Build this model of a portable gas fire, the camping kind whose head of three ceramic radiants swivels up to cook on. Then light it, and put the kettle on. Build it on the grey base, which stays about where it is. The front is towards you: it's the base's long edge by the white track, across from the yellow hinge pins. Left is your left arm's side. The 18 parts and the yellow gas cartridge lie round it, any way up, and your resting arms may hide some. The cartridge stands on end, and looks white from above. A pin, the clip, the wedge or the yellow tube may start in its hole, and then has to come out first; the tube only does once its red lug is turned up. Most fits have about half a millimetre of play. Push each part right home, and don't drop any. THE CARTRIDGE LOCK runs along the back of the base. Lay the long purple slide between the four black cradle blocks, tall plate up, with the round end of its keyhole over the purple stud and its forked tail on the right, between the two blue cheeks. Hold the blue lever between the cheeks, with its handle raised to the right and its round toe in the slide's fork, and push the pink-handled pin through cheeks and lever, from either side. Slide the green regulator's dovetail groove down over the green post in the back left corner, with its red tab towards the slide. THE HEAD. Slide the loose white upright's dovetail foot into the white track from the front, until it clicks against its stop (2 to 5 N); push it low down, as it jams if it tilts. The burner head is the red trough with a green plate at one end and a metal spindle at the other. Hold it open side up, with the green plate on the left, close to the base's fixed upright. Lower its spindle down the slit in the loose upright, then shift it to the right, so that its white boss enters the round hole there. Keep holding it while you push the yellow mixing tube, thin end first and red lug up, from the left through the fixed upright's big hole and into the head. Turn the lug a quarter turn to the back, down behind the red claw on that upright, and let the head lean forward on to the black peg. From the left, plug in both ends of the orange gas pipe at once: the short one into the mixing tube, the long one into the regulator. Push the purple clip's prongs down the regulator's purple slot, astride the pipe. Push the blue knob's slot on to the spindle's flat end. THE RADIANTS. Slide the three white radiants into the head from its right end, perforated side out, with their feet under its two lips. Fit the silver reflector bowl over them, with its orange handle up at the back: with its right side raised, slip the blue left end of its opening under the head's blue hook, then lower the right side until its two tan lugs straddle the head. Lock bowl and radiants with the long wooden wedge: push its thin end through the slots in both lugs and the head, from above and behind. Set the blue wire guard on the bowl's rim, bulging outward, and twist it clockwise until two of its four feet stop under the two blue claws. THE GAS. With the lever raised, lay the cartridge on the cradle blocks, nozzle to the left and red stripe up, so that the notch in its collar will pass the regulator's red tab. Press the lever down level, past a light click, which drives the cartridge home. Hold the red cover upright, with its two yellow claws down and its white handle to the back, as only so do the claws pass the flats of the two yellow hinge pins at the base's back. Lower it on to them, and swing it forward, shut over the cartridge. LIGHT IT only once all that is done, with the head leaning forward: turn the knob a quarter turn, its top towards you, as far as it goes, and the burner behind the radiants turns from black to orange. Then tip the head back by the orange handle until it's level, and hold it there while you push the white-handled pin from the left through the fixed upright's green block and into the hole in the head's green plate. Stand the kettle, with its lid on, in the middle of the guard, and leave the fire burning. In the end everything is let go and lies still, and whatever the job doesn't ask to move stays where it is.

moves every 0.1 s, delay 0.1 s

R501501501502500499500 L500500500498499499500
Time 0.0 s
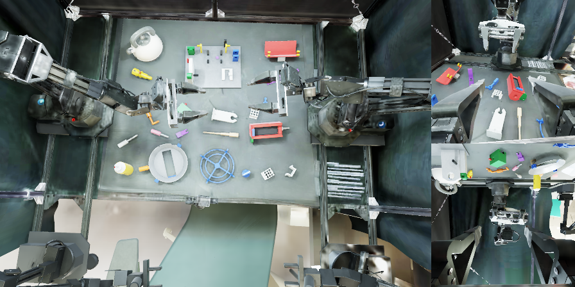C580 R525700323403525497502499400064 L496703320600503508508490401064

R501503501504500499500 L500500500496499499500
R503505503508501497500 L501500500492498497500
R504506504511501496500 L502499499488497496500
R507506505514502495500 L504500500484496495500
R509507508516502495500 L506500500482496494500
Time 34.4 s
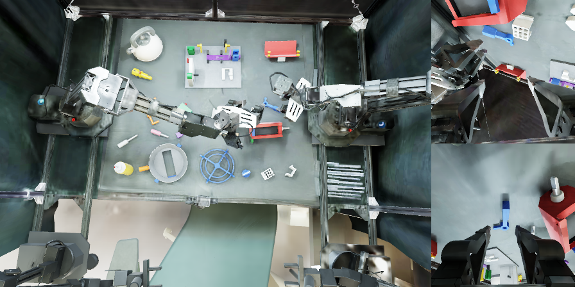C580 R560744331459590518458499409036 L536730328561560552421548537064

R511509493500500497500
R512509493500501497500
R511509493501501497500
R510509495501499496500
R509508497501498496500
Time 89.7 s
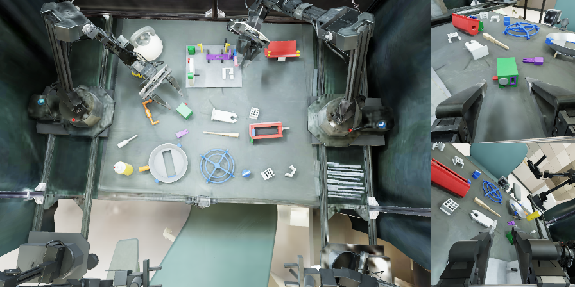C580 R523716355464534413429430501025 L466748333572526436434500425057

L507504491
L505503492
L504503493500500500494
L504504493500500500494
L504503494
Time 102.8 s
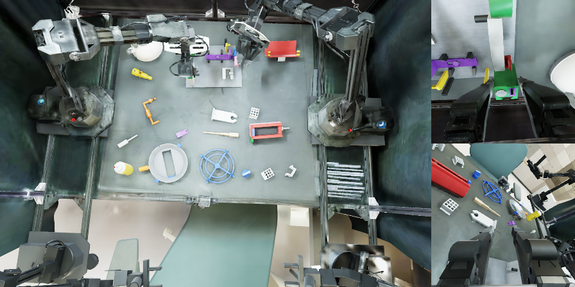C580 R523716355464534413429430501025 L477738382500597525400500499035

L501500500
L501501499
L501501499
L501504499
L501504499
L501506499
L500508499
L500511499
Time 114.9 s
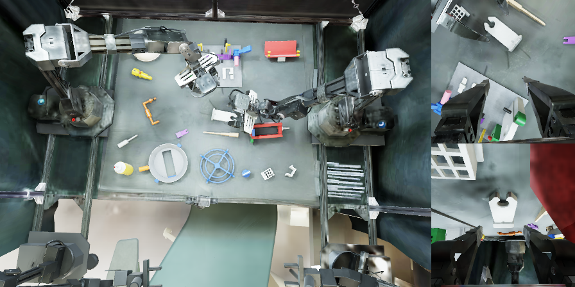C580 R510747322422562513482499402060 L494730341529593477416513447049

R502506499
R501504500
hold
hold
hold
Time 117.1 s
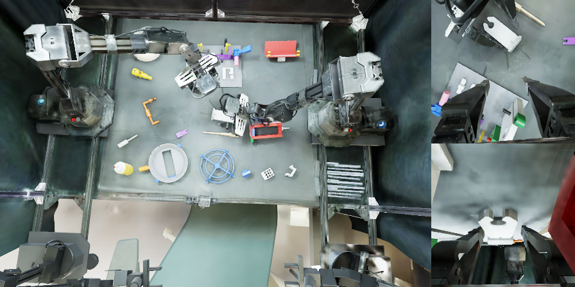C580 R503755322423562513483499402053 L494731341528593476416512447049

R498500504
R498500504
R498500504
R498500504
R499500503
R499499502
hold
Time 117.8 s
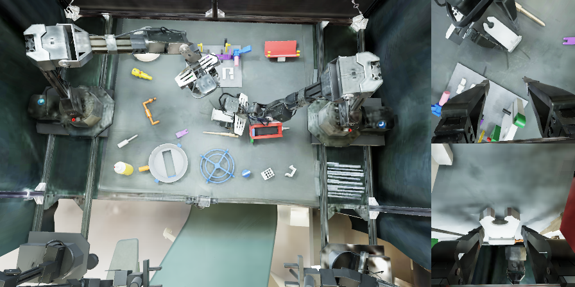C580 R503755323423562514482499402053 L494731341528593476416512447049

hold
hold
R500500501500500500460
R500500501500500500460
R500500501500500500460
R501500500500500500463
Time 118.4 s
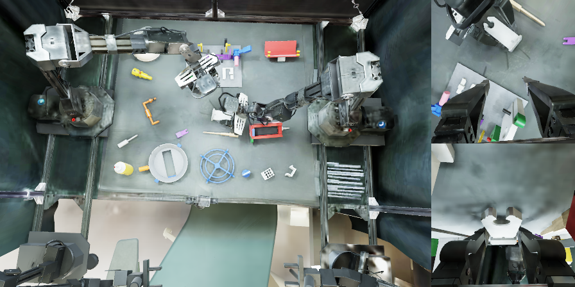C580 R503755323423562514482499402038 L494731341528593476416512447049

R500500500500499500463
R500500500500499500463
hold
hold
hold
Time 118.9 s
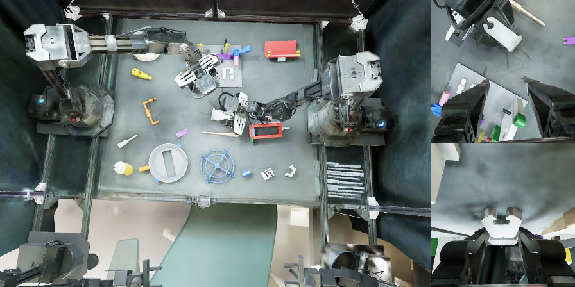C580 R502755323423562514483500402038 L494731341528593476416512447049

hold
R501499499498502500490
R502497499497503500490
R503493499494506500490
R504489499490509501490
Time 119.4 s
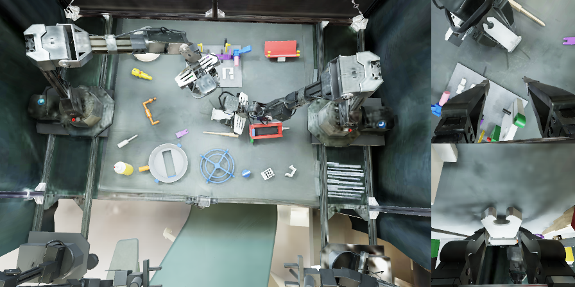C580 R503755324423563514480497402038 L494731341528593476416512447049

R504485499487512501490
R502481499486513503490
R502479500485514503490
R502480500485514503490
R502481501485514503490
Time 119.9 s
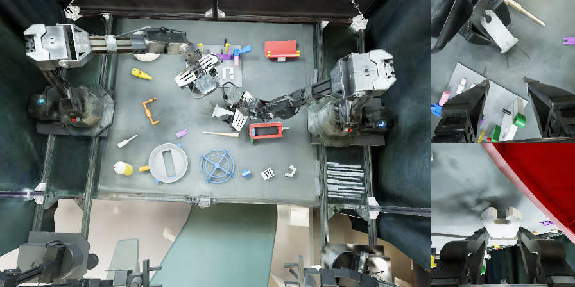C580 R505750325426565517461478411038 L494731341528593476416512447049

R501481502485514504490
R500483504484515504490
R500483505485515503490
R500484507485515503490
R498484506484514504490
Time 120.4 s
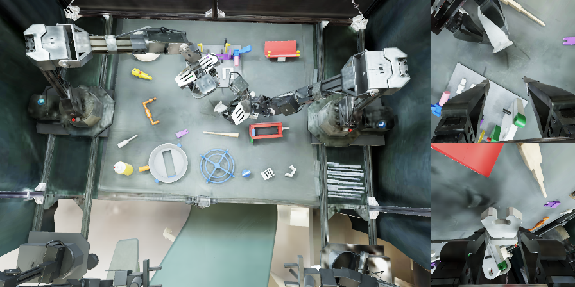C580 R507746326429568518442458430038 L494731341528593476416512447049

R497484507484514504490
R496484508485514504490
R496484508485514504490
R496485508485515504490
R497486508485515504490
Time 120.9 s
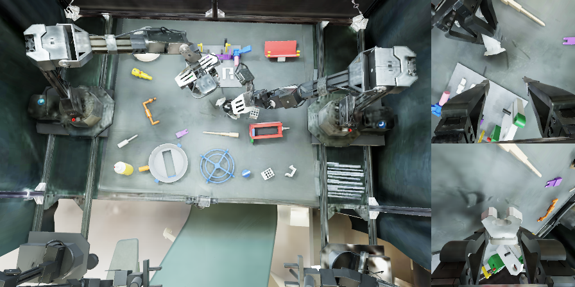C580 R508744330431571518430443458038 L494731341528593476416512447049

R496486509484515505490
R496487508484515505490
R497488509485514504490
R497489509486513504490
R496488509485513504490
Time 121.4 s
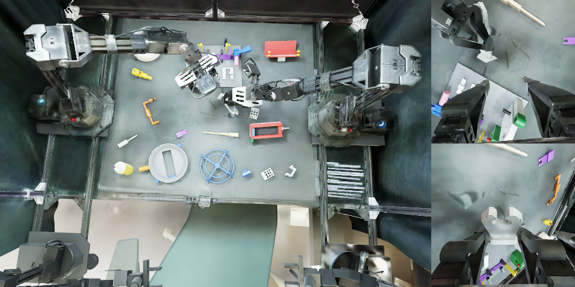C580 R510742334434573516425434492038 L494731341528593476416512447049

R495489509485513504490 L500500500502501501500
R496490509486513504490 L500499500504502501500
R496491509486513505490 L501500499508505501500
R496491508486513505490 L502500499512507501500
R496492509485514505490 L504500500515508502500
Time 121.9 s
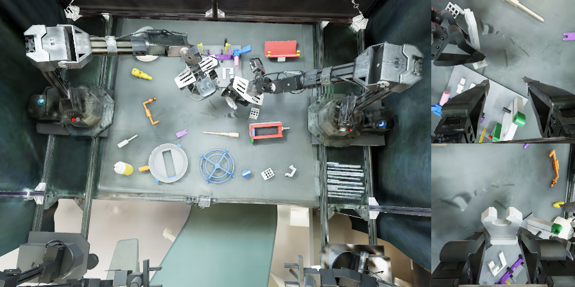C580 R511742337436575514428435524038 L493732341526595481414514451049

R496492509485514505490 L506500500517509502500
R496494509485513505490 L508500500518510502500
R496495508485513505490 L509501499519511502500
R496496508485514505490 L510501500519510501500
R496498507485514504490 L511501499519510501500
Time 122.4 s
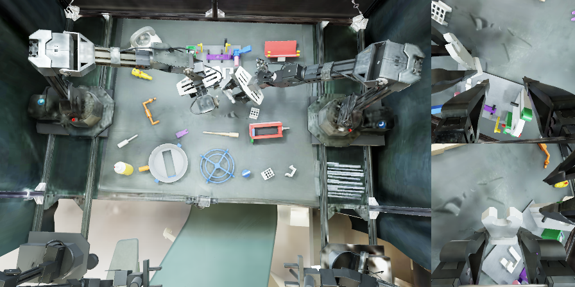C580 R511742341435575511440441554038 L494734340520598502407520469049

R498501507484514503490 L512502499519510501500
R498502506484513503490 L512502499519511501500
R498502506484513503490 L512502498520511501500
R498503506484513503490 L513501498520510501500
R498503505484513503490 L513501498519510501500
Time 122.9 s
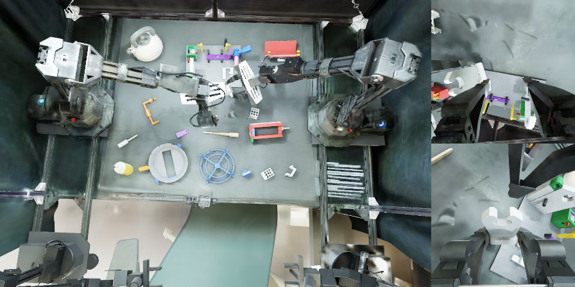C580 R511743345434574507458455579038 L497737338519595526403522490049

R499504505484514503490 L513501499519511501500
R499505504483514503490 L513500499519511501500
R500506503483514502490 L513499498519510501500
R501508501482513502490 L511499499520510501500
R501508500483513502490 L511498499520511501500
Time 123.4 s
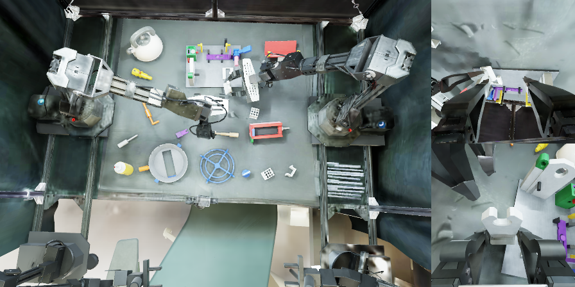C580 R511745347431573504480476595038 L500739336522585548402518512049

R500508501484512502490 L510498499520511501500
R500507502485511502490 L508499500520511502500
R501507503488508502490 L505499501518509502500
R501505505492506501490 L503498502516508502500
R501503503495503501490 L502498502511506501500
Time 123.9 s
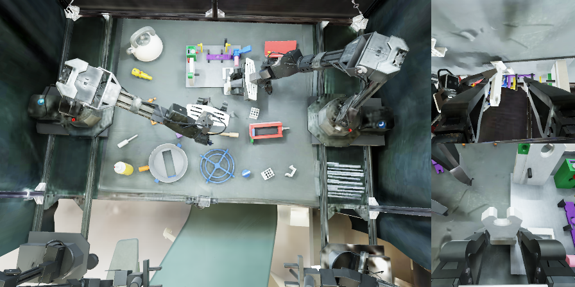C580 R511748349429571500497497600038 L504740335529571564405511531049

R500502502 L501497503508504501500
R499501502 L501498503507503500500
L500497503505502500500
R498499500 L500498502503501500500
R497499499 L500498501
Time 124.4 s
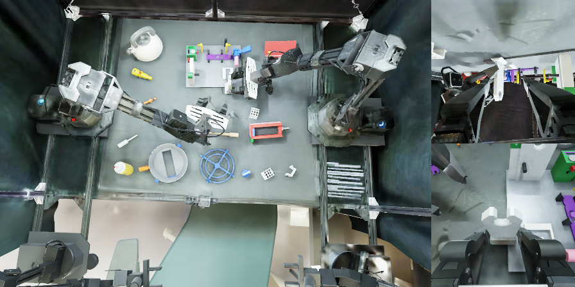C580 R512749351429571500499500600038 L504740335531565569407507536049

R497498499 L500498502
R497498499 L501498502
R498498499 L501498502
R498498500
hold
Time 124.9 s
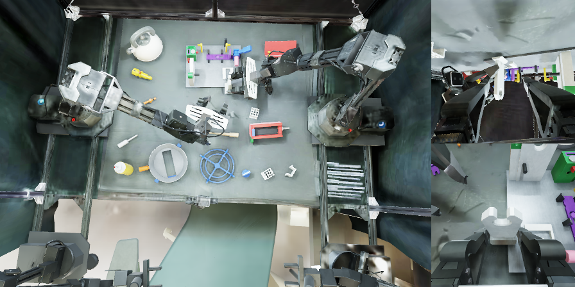C580 R512749350429571499499500600038 L504740335532565570407506537049

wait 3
R500500501
R500500502
R500501503500501499490
R500502506
R500502508
R501503509499501498490
R501502508
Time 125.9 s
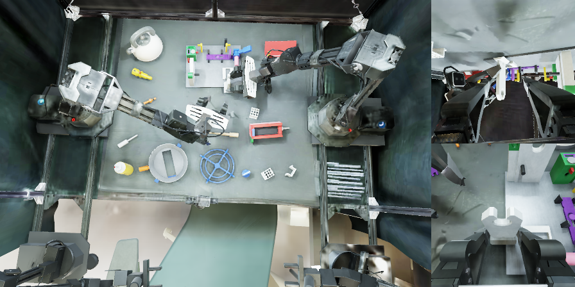C580 R511748352429571499499501600038 L504739336532564570407506537049

R501502505
R501502503
R501502502
hold
R501502502
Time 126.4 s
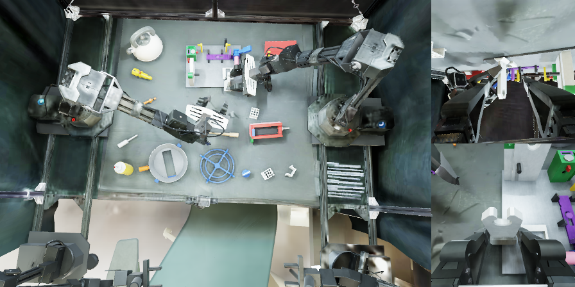C580 R511749353430572499499501600038 L504739336532564570407506537049

R501501502
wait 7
R500500502
R500500503
R500500504
R499500504
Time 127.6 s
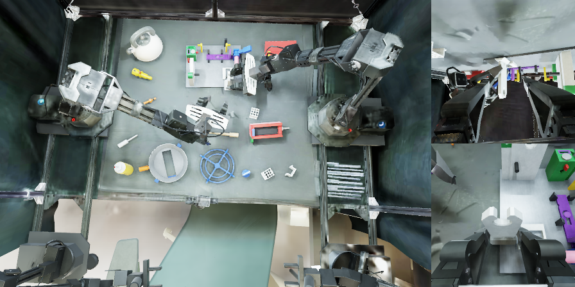C580 R512749354430572499500501600038 L504739336532564570407506537049

R499500504
R500501506
R501500510
R501500513
R501500512
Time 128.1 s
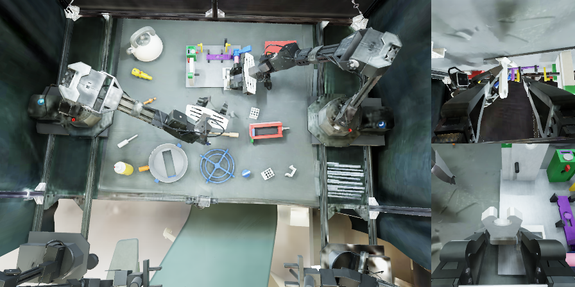C580 R511749355430572497498502600038 L504739336532564570407506537049

R501499514
R502499516501502501490
R502499516
R500500500500500500490
R500500500
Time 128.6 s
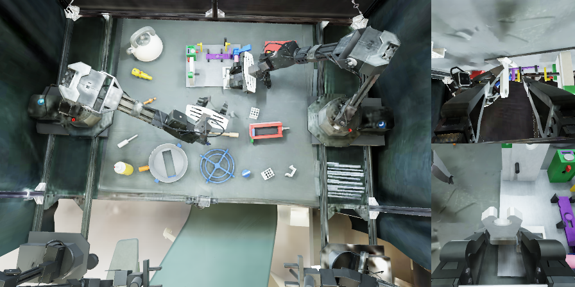C580 R511749355430571496497502600038 L504739336532564570407506537049

hold
hold
R500499500
R500499499
R500499496
R500498493
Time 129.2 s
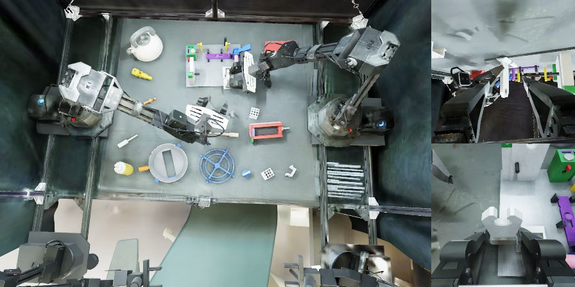C580 R511750356430572496497502600038 L504739336532564570407506537049

R501498490
R502498488
R502498488
R501497488
R502498490
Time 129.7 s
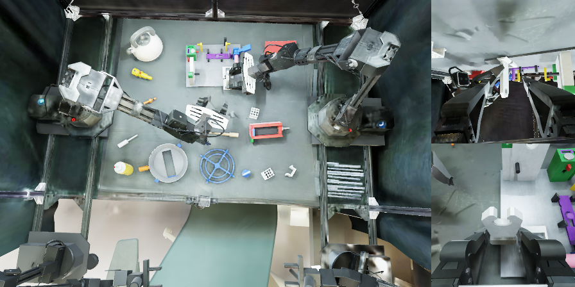C580 R511749355430572497499502600038 L504739336532564570407506537049

R502498491
R502498493
R502498493
R502498493
R501499494
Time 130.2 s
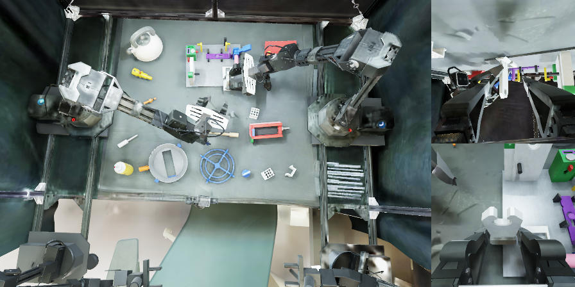C580 R511749354430572497498502600038 L504739336532564570407506537049

R501500496
R501500498
hold
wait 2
L500500500500499499500
R502499500 L500500500500497497500
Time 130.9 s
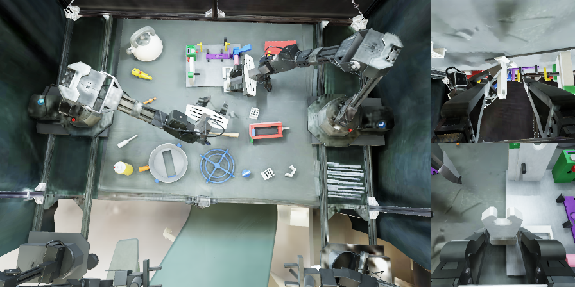C580 R511749352430572497497502600038 L504739336532564570407506537049

R503499501 L501500500499493493500
R504499502500501501490 L503501499499491490500
R504499503 L507500499498488487500
R504499504 L509499499498487485500
R503499505 L510499500497486484500
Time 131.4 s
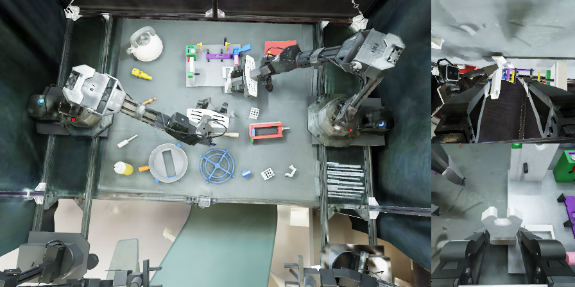C580 R512749351430571496496502600038 L504740336530562572405519523049

R502500506 L510499500498486484500
R501500505 L508499499499491489500
R501500504 L508499499499491489500
R501500504 L509498499498488487500
R501500504 L508498499497487486500
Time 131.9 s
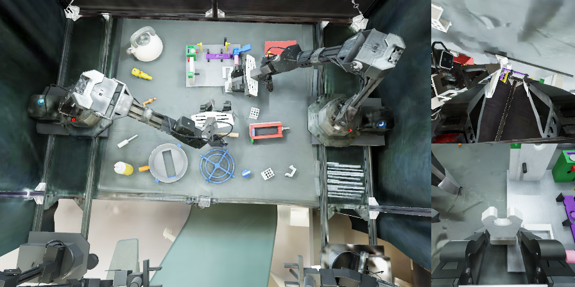C580 R512748352430571497497502600038 L507741336528559576408539504049

R501501504 L507498500497488486500
R500501502 L505498500498491489500
L504498500499494493500
L503498500500497496500
L503498499
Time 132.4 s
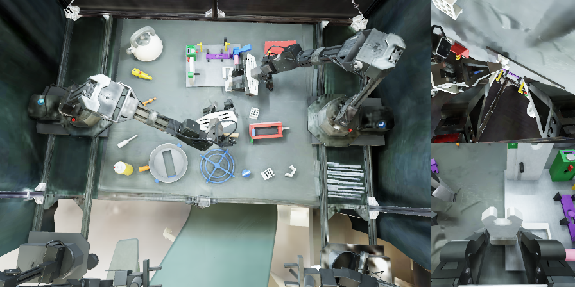C580 R513748353430571497498502600038 L508741336526557578415552490049

L503497499
L503497499
L503496499
L503498500
hold
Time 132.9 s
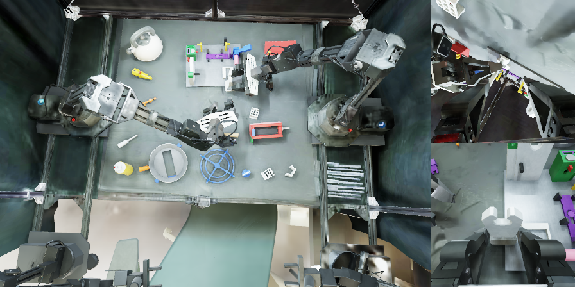C580 R513748353430571497498502600038 L509741336526557578416553489049

hold
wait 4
R500500501
R500500502
R500500504501500500490
R500500505
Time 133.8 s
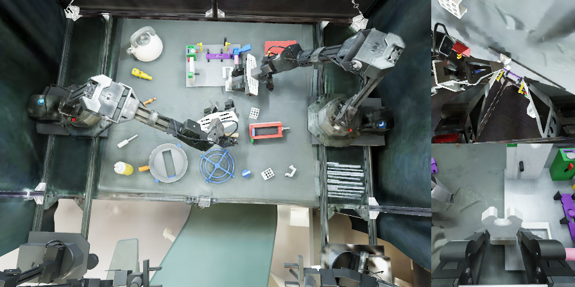C580 R513749353430571497498502600038 L509740336526557578416553490049

R499499505
R498499504
R497498503
R497497502
R498497502
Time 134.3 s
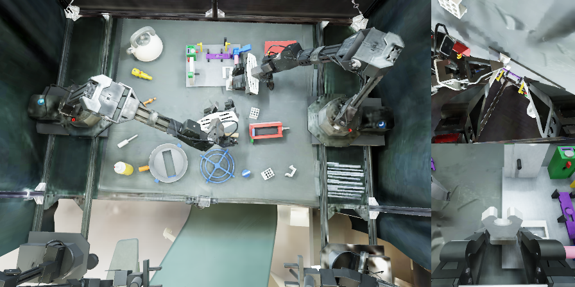C580 R513749354430572497498501600038 L509741335526557578416553490049

R497497502
R497497502
R498498501
hold
hold
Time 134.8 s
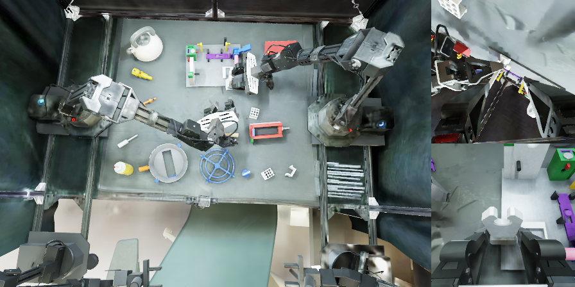C580 R513749355430571497497501600038 L509741335526557578416553490049

hold
R500499500501501500490
hold
R500499500
R500499498
R500499499
R500498499
R499498498
R499499498
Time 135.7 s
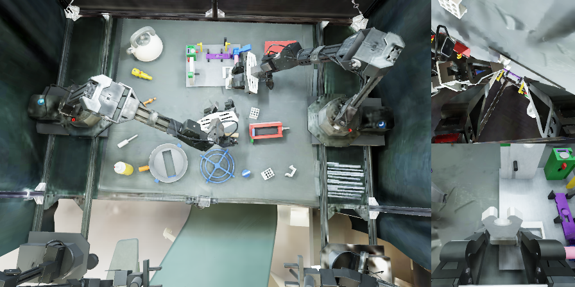C580 R513749355430571499499500600038 L509741335526557578416553490049

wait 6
R500500500
R500500502
R500500503
R500501505
R499501506
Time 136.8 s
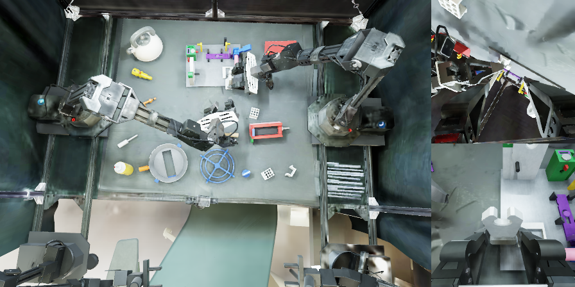C580 R513749355430571499498500600038 L509741335526557578416553490049

R499501508
R498501511
R499502513
R499504514
R499505511
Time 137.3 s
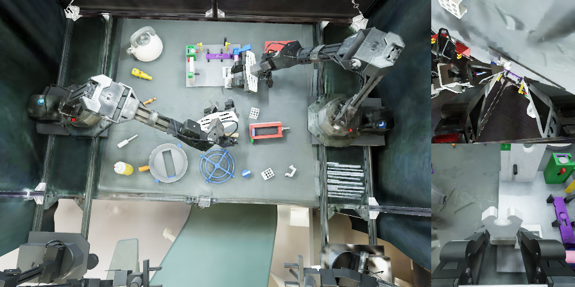C580 R512748356429571498497499600038 L509741335526557578416553490049

R500505511498501499490
R501505511
R501506510
R501506508
R501506506
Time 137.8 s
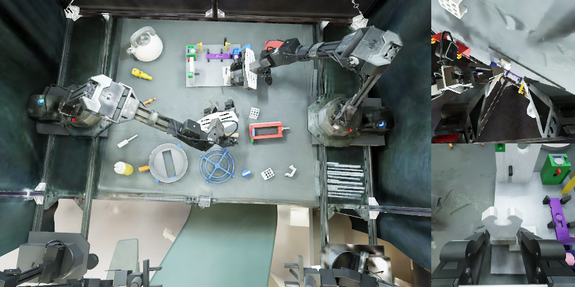C580 R511748358429571497497501600038 L509741335526557578416553489049

R502505506
R502506506
R502506506
R503506505
R503505503
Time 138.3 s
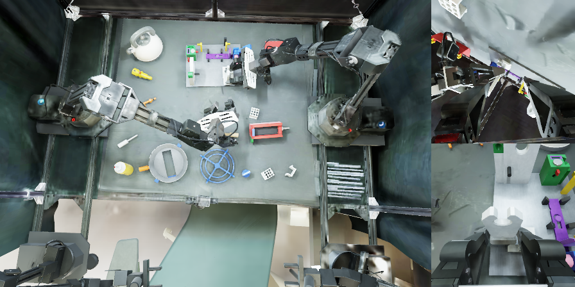C580 R511748359429570497497501600038 L509741335526557578416553489049

R503505503
R503505503
R503505503
R503505503
R503504502
R503504501
R503504497
R504504493
R504503489
R504502487
R504502485
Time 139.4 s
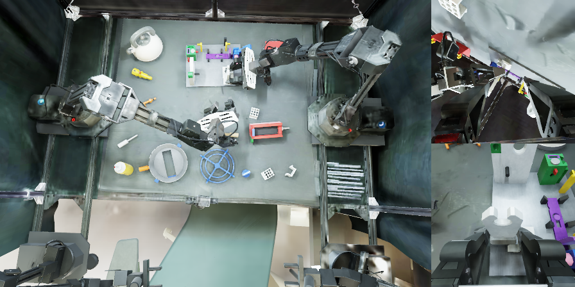C580 R511748359429570499499501600038 L509741335526557578416553489049

R504502485
R504501485
R503501486
R503501487
R503500489
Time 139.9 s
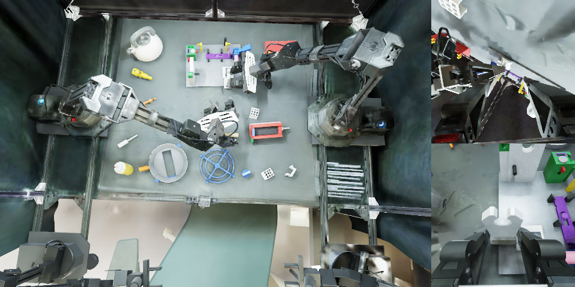C580 R511748356430571499500501600038 L509741335526557578416553489049

R502498493
R501497494
R501497495
R500497495
R500498495
R500498496
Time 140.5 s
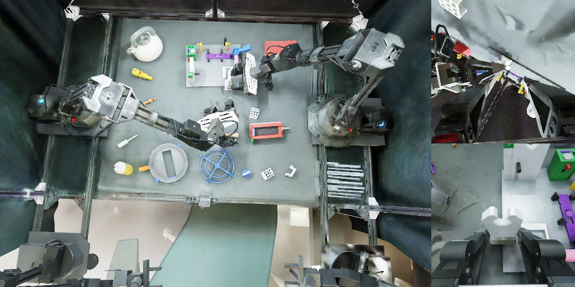C580 R512749354430572498499502600038 L509741335526557578416553489049

R500499498
hold
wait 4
R501501499
R501501499501500501490
R501501500
